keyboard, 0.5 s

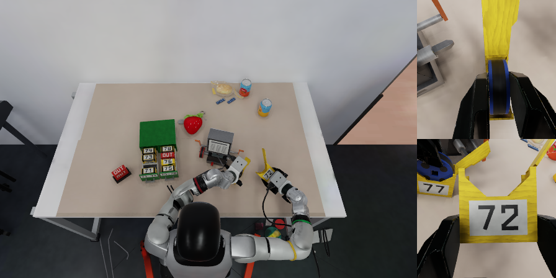R 280 997 413, -49 43 76, 67 -36 65, 62. L 157 1030 440, 45 72 53, 76 1 -65, 17. Camera 1107, 2 86 51, 100 -2 0

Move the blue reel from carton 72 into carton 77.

R> x4 L> a1 f12 w1 x3
